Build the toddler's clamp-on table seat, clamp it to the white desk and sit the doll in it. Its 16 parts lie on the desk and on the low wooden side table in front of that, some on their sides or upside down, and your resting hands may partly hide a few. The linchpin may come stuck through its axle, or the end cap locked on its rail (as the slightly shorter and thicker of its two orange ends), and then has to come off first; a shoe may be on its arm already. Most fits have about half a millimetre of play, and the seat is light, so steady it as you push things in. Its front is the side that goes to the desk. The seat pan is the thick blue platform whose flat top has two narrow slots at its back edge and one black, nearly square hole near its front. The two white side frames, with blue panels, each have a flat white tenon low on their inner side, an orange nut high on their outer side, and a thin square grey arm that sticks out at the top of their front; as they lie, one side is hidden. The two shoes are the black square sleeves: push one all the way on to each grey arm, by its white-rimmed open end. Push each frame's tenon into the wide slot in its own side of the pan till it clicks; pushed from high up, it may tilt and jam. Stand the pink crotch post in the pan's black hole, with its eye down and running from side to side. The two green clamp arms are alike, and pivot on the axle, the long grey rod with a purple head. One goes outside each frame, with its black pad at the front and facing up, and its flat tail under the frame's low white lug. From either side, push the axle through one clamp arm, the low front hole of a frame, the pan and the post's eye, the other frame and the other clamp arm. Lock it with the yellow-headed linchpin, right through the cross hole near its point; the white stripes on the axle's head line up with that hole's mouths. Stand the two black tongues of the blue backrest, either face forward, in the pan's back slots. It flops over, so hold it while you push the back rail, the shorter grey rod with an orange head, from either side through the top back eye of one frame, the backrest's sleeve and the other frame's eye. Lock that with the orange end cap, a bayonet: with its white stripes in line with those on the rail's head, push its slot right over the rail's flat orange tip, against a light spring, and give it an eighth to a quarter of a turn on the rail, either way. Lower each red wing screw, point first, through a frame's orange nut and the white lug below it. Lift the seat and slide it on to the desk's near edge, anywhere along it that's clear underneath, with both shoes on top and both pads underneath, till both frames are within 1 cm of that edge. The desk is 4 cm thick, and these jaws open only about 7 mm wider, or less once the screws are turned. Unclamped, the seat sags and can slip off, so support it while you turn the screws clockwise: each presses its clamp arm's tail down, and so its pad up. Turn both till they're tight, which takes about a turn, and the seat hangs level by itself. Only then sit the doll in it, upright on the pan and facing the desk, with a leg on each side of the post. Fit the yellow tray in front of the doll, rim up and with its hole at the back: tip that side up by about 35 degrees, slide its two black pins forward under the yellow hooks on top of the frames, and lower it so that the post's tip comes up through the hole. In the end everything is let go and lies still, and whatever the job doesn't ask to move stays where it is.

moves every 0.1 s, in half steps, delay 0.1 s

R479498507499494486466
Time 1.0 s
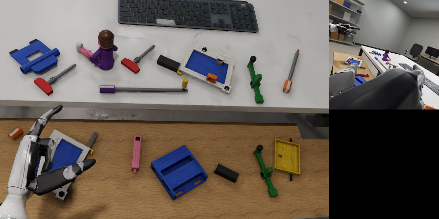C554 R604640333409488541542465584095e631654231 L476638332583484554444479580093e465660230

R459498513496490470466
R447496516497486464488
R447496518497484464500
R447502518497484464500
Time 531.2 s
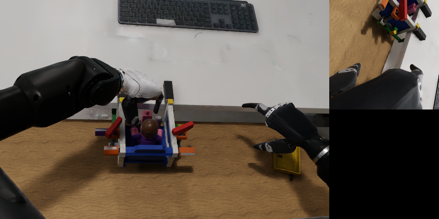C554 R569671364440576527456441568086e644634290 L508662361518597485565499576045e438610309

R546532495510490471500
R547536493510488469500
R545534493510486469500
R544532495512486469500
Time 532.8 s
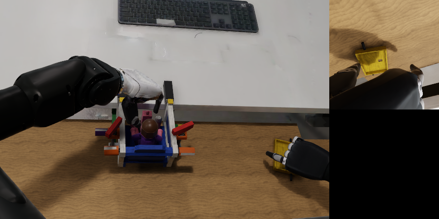C554 R600697358502590543405489528086e652626289 L508662361518597485565499576045e438610309

R512506499505496492500
R514508499505494490500
R516510497503496490500
R512508499505496492500
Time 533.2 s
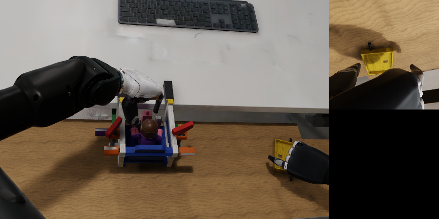C554 R603700358507589545403495524086e652626289 L508662361518597485565499576045e438610309

R512506501505496492500
R512508499505496492500
R508506499503496492500e501508492
R504502498
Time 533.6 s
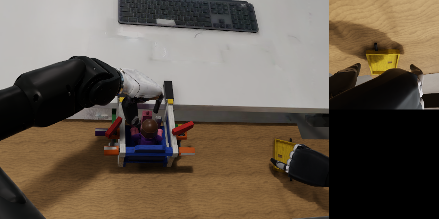C554 R605701358511587548402500521086e652626289 L508662361518597485565499576046e438610309

hold
hold
hold
hold
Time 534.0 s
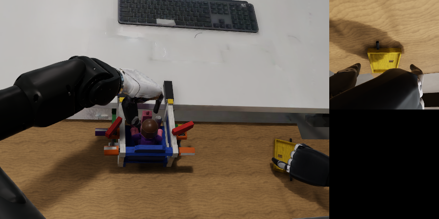C554 R606701358512586549402501521086e652627288 L508662361518597485565499576046e438610309

hold
R500516506
R499526510
R495528510
R493522510502498504500
R495518508
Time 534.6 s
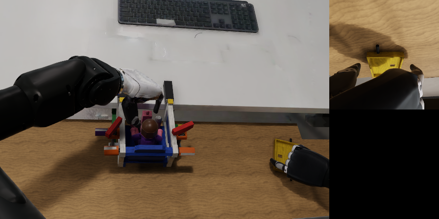C554 R607705360512586549402501522086e649630289 L508662361518597485565499576046e438610309

R497514508
R497512508
R497512508
R497512508
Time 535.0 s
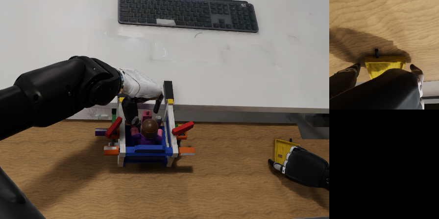C554 R607709361512587549403500522086e647632290 L508662361518597485565499576046e438610309

R496506506
R494498504500498500483
R496498504500498500482
R494496504500498500460
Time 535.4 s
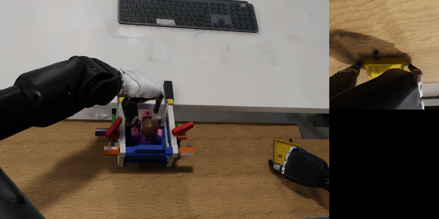C554 R607710361511587549402500522078e646633290 L508662361518597485565499576046e438610309

R496498502500500500460
R498498502500500500460
R500498502500500500460
R500498502500500500460
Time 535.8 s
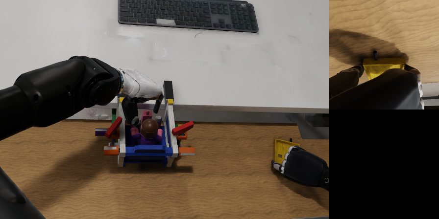C554 R607710361511587549402500522067e646633290 L508662361518597485565499576046e438610309

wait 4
R500482500
R500464502
R502452502
R504450504
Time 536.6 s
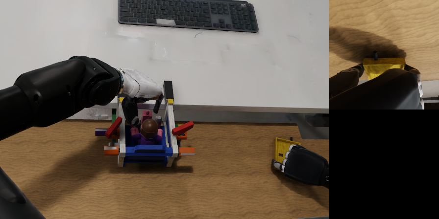C554 R606706361512587548402501521067e647631290 L508662361518597485565499576046e438610309

R504468504
R504484504
R502496502
hold
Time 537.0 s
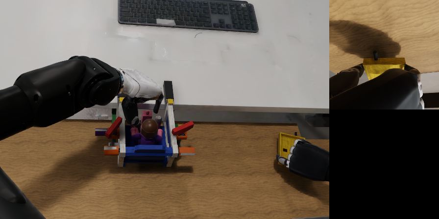C554 R607701362512587549402501521067e650627290 L508662361518597485565499576046e438610309

hold
L502470500500504502540
L508440501500506504540
L510430505504506504523
L512428507504506504509
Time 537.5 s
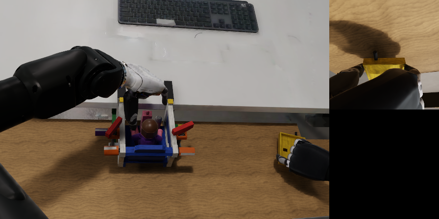C554 R607701362512587549402501521067e650627290 L509656361516597483567501574084e438606311

L512426505502508506505
L512428507504508504500
L524434508503516510500
L532440506501524516500
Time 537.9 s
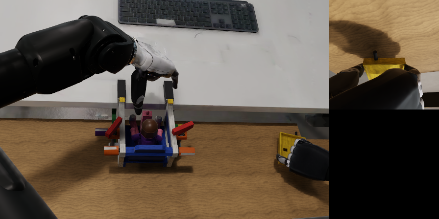C554 R607701362512587549402501522067e650627290 L511643361511598483571504571087e440598315

L545484509503528518500e553484542
L547532509503528518500e559512538
L534544500499520512500
R476480496502492502490 L528540498497516510500
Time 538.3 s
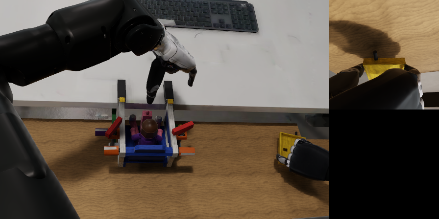C554 R607701362512587549402501522067e650627290 L518641363497599483581512558087e449595321

R454462493504484504490 L526542502499518512500
R446452494506482504490 L532548500499520514500
R448452496508482503490 L522530498499514508500
R444454494508480503490 L510510499500506502500
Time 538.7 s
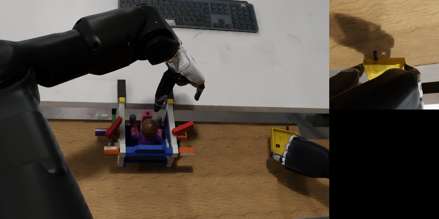C554 R598694361503586551401496512067e651625291 L523650363488598483585519549087e456597325

R444456494506480502490
R442458496506482504490
R440460496508480505490
R438460494508478505490
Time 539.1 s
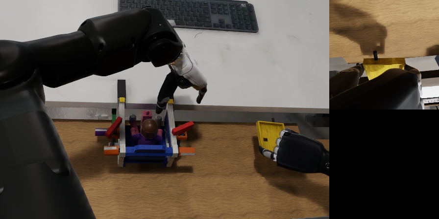C554 R587685359494584555400493499067e651622294 L523650363487598483586520548087e457598325

R460476495504486502490
R454476495504486504490
R442472492506482504490
R430464491508478507490 Le500488502
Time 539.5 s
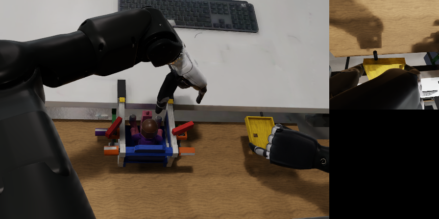C554 R578679358487582556401491490067e650621297 L523650363487598483586520547088e457598325

R426462493508476507490 Le500486502
R426466493508476507490
R426468493508476507490
R424472491508476507490
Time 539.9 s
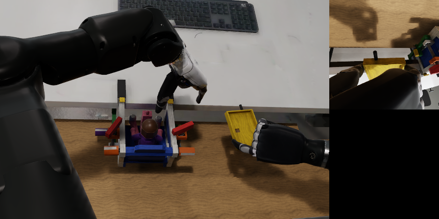C554 R565673357475579557404487475067e646620302 L523650363486598484586520547088e457596326

R422474490510474507490
R424474491508474507490
R424478492508476507490
R424482494510476507490
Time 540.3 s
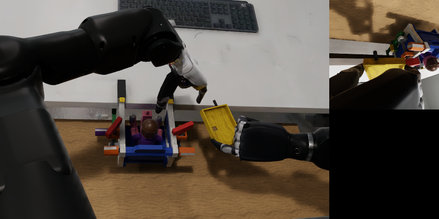C554 R551667355461574555410484458067e640621307 L523650363486598484586520547088e457596326

R426486493508478505490
R450492494504484502490e466492530
R458494495504486504490e470490526
R462496497506488502490
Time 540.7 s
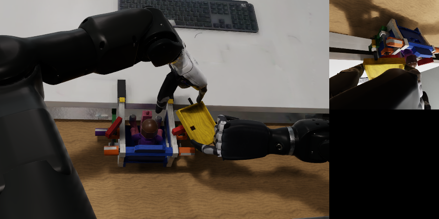C554 R540665353452571552417483446067e633622313 L523650363486598484586520547088e457596326

R462496497504490502490
R466496496504490504490 Le500488502
R474498496504490502490 Le500488502
R478500496504492500490
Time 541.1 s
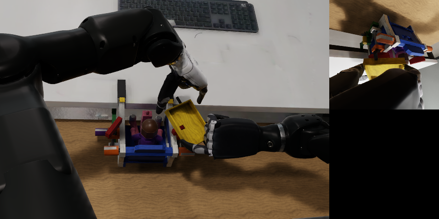C554 R534664352448569550421483441067e629621316 L523650363487598483586520547088e457595326

R480500499504494500490
R482500497502494502490
R482502497502494502490
R484502497502494500490e485492513
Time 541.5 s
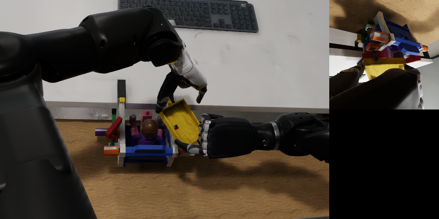C554 R530664352445568549423482438067e626621317 L523650363486598484586520547088e457595326

R488502497e489490511
R494498500
R496498500
hold
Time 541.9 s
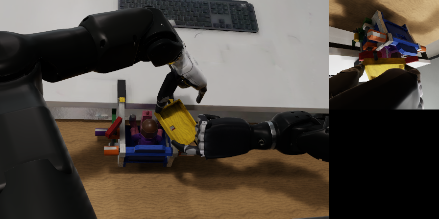C554 R529664352444568548425483436067e625620319 L523650363486598484586520547088e457595326

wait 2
L498514496
L499526492
L497532492
L495528492
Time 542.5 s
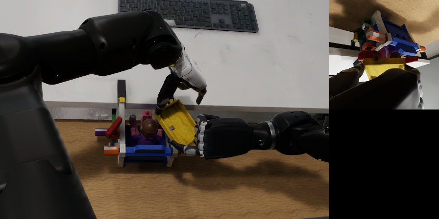C554 R529664352444568548425483436067e624620319 L523652363487598484586519548088e457596326

L496522494
L500520494
L500520494
L498520496
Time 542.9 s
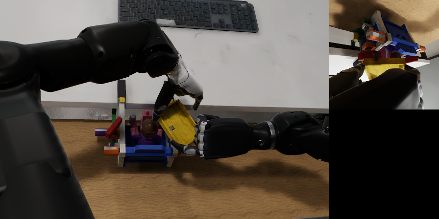C554 R529664352444568548425483436067e624620319 L522656362487598484586519548088e456598325

L498516496
L502508496500500500483
L506500496500500498483
L506500498500502498460
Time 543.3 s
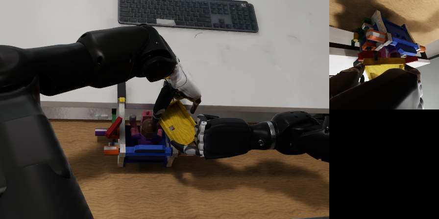C554 R529664352444568548425483436067e624620319 L522658361487598483585520548080e456599325

L504502498500502500460
L502502498500500500460
L504500498500502500460
L502502498500502500460
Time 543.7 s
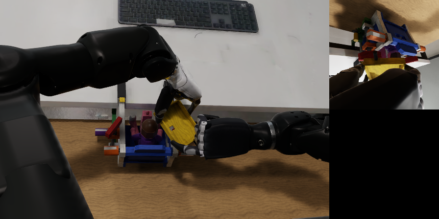C554 R529664352444568548425483436067e624620319 L522658361487598483585519548070e456599325

hold
L504500498
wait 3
R500502502500500500514
R500502502500500500512
R498500498500500500508
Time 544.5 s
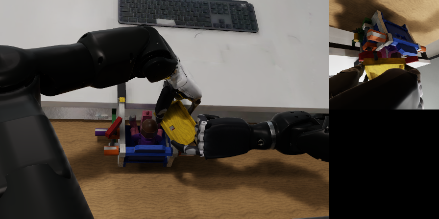C554 R529664352444568548425483436068e624620319 L522658361487598484586519548069e456599325

hold
hold
hold
R500502502500500500520
R500502502500500500520
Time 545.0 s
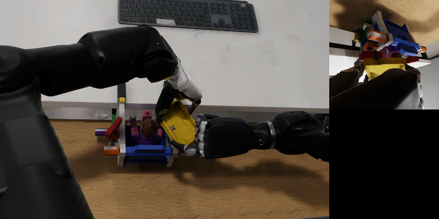C554 R529664352444568548425483436073e624620319 L523658361487598484586519548069e456600325

R508492497500500500510
R519484489
R532468480
R542458475
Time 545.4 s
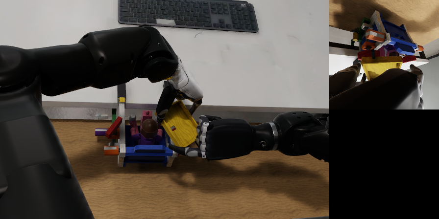C554 R530662350443567548425483436086e626619318 L523658361487598484586519548069e456600325

R533472486
R518492499
R506500502
R504502504
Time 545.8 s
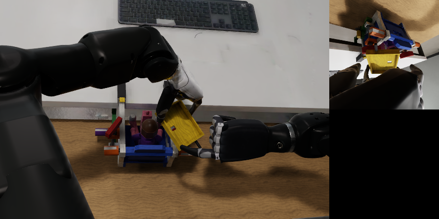C554 R534657347443567548425483436086e632616317 L523658361487598484586519548069e456600325

R504502504
R504500502
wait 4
R507486513493512508500 L489490507494486500490
R515470521487522517500 L481480515486472497490
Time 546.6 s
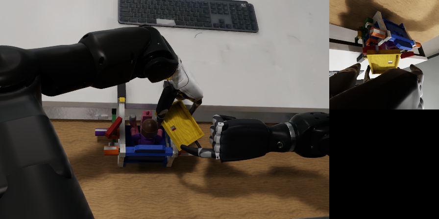C554 R534656348444567548424482438086e632616316 L523658361488598482585519548069e456599325

R518458523486524521500 L474478522484466499490
R520454522485526519500 L474478524486468499490
R520448524485526519500 L476482522486468499490
R520444522486524521500 L476488520484468499490
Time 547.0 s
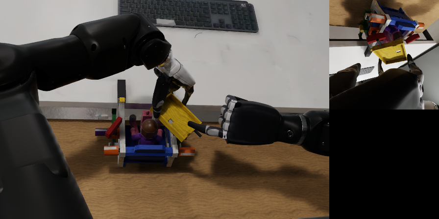C554 R537647353444565551418465454086e636616314 L519655364495595469574524563069e455598325

R518454521487524519500 L477494518484468497490
R518462521487524519500 L479498518484468497490
R517480521486524521500 L477504518484468499490
R517496521484526521500 L477508518484468499490
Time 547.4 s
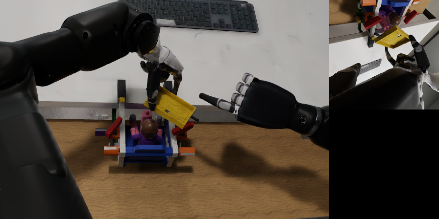C554 R541638359444562555418450473086e639617311 L515653368505591459559530575069e455598324

R517530519483526519500 L479514517482468499490
R513550517482524521500 L481518517482468499490
R506542506487514513500e485564465 L481522515482468497490
R502522498496504506500e490546473 L481526515482468497490
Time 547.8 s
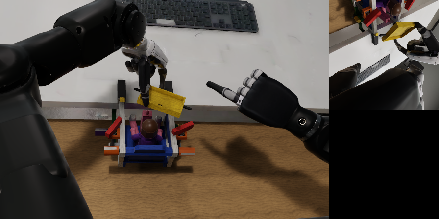C554 R544641364446561558422438492086e639624307 L510655372517585451542539582069e456600325

R500508496 L481530513482468499490
R498506498 L485528511484474499490
R498504498 L489524507488480497490
R498502498 L494520506490484497490
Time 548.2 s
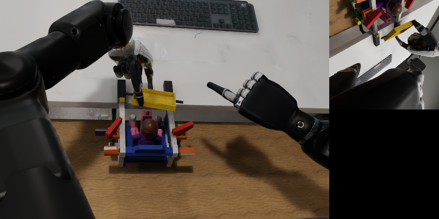C554 R544642364445561558423436494086e638629304 L506660374529580447526547584069e458603325

Re497516490 L494518504492488499490
Re495518490 L496516504492490499490
L496514504492490499490
L496514504494490500490
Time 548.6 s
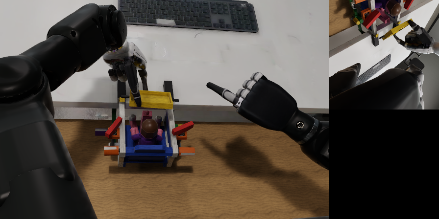C554 R544642363445560558424436493086e637631303 L505663376534577446520551584069e459605325

L496514502494490500490
L498510500494492500490
L500506500
L502502498
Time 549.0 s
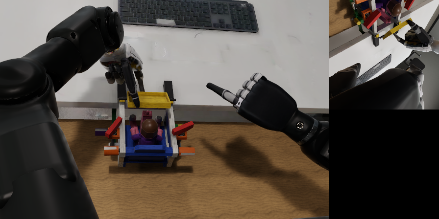C554 R544643363445560558423436493086e637631302 L504665377537575445515553583069e460606325

Le498492502
L502500496
L498502502
L500498504
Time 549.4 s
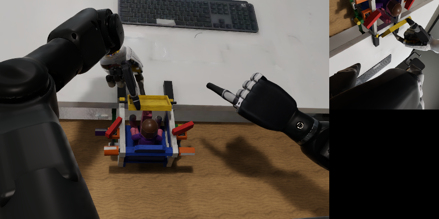C554 R544643363445560558423436493086e637631302 L504666375538573444516555582069e461606325

hold
hold
hold
hold
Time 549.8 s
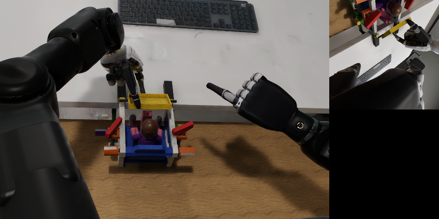C554 R544643363445560558423436493086e637631302 L504666376538574444515554583069e461605325

hold
hold
L500506500502500500490
L500512502504500502490
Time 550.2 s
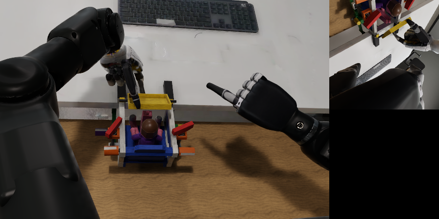C554 R544643363445560558423436493086e637631302 L504666376538574445515554583069e461605325

L498516500
L498514498502502502490
L498510498
L500506498
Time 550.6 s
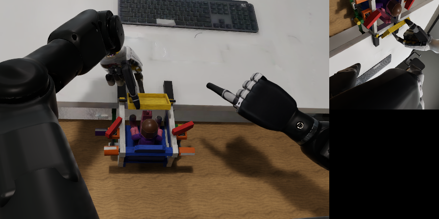C554 R544643363445560558423436493086e637631302 L504667377537576446514552584069e461606325

L500504498
L500504498
L500504498
hold
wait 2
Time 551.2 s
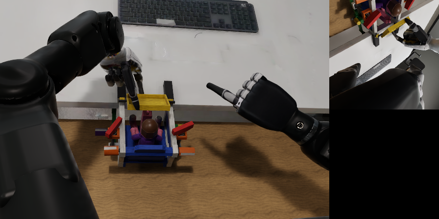C554 R544643363445560558423436493086e637631302 L504668377537576446515552584069e461606325

hold
L500506500
L500510500
L500510498
L500508500
L498508500
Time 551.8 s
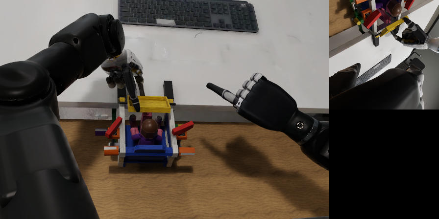C554 R544643363445560558423436493086e637631302 L504669376536576446515552584069e461607325

L498508500
L498510500
L500510502
L500510500
